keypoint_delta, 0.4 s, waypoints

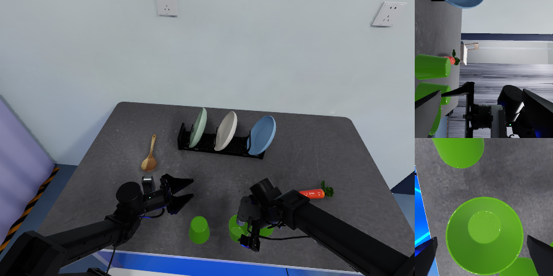R 135 713 274, -39 91 10, 29 2 96, 91. L -43 608 350, 93 1 37, 0 -100 3, 83. Camera 798, 2 72 69, 100 -2 0

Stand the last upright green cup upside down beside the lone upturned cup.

R490523503509501538490497471 L500500500500504500500495501
